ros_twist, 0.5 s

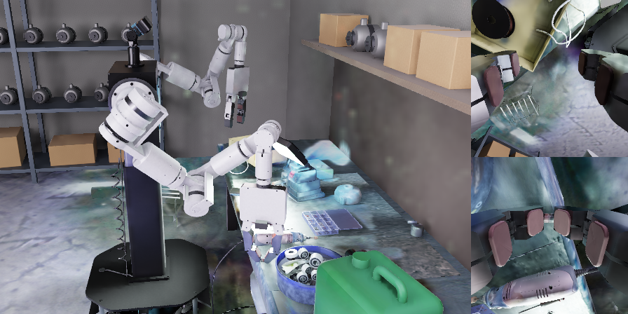R 423 -431 8, 0 -1 -100, -92 40 -1, 17. L 443 440 259, -8 -2 -100, -65 -76 7, 102. Camera 134 -1829 914, 13 93 -34, 99 -14 0

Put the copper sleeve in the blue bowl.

right_twist: {linear: {x: 0.002, y: 0.004, z: 0.055}, angular: {x: 0.00, y: 0.00, z: 0.00}}
right_gripper: {position: 0.017}
left_twist: {linear: {x: 0.000, y: 0.000, z: 0.000}, angular: {x: 0.00, y: 0.00, z: 0.00}}
left_gripper: {position: 0.102}
